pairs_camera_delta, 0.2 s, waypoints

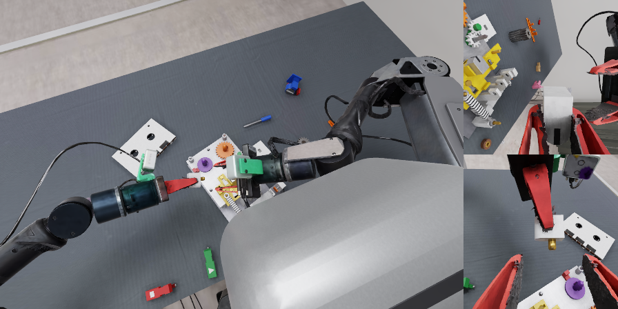R -29 50 496, -90 16 40, -8 -97 21, 44. L -91 63 516, 86 -23 46, 41 -22 -88, 18. Camera 773, 0 -38 -93

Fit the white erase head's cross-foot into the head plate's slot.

R: position x=+21 y=+4 z=+8 rotation rx=+0.1 ry=+1.7 rz=-1.7 grip=+1 | L: position x=+5 y=+3 z=+11 rotation rx=+1.8 ry=-3.6 rz=+5.0 grip=-18
